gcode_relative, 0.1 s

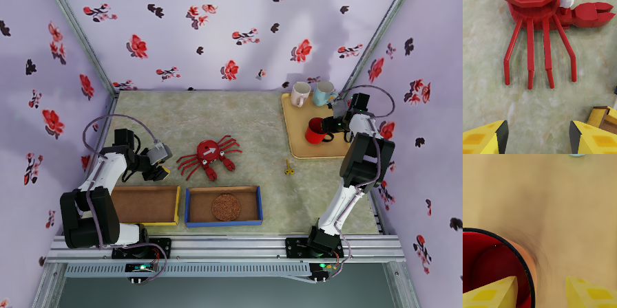R 486 -430 83, 56 12 -82, 20 -98 0, 35. L 279 243 95, 30 -55 -78, -89 -46 -2, 46. Camera -174 2 949, 51 -1 -86, -1 -100 1

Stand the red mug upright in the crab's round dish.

T1 G91 G1 X-0.6 Y0.4 Z-0.2 A0.0 B0.1 C-0.1 S24.7
T2 G91 G1 X0.0 Y0.0 Z0.0 A0.0 B0.0 C0.0 S45.9
